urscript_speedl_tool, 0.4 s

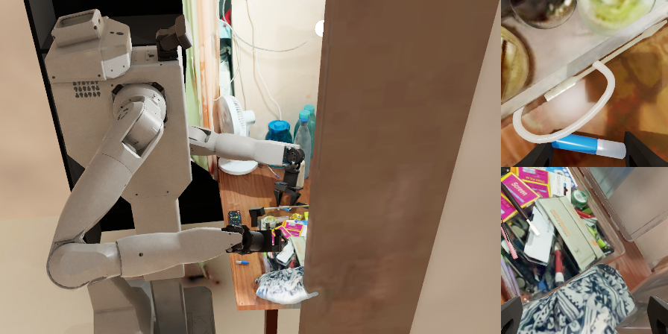R 72 1114 1208, 59 58 56, 81 -43 -41, 88. L 138 1313 1635, -19 89 -42, -90 2 44, 49. Camera 1330, 0 56 83, 100 0 0

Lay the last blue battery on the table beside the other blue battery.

speedl(in_tool([0.000, 0.000, 0.000, 0.00, 0.00, 0.00]), a=5) # right
rq_move(2) # right
speedl(in_tool([0.036, 0.034, -0.051, 0.46, -0.25, -0.18]), a=5) # left
rq_move(241) # left
